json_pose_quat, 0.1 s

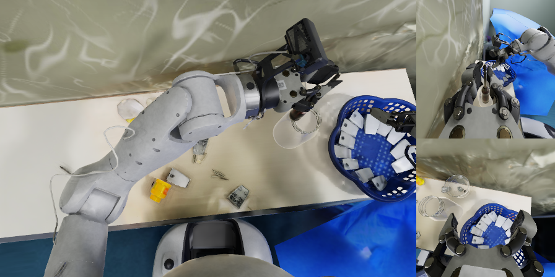R 444 -425 229, 79 21 -58, 27 -96 1, 121. L 430 -199 384, 21 -97 -7, -98 -22 4, 7. Camera 233 27 797, 22 -1 -97, -2 -100 0
{"right": {"position": [0.444, -0.425, 0.229], "rotation": [0.057, -0.880, -0.123, -0.455], "gripper": 0.121}, "left": {"position": [0.430, -0.199, 0.384], "rotation": [0.439, 0.579, -0.446, 0.523], "gripper": 0.007}}

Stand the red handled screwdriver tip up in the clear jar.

{"left": {"position": [0.426, -0.233, 0.386], "rotation": [0.456, 0.550, -0.450, 0.536], "gripper": 0.000}}
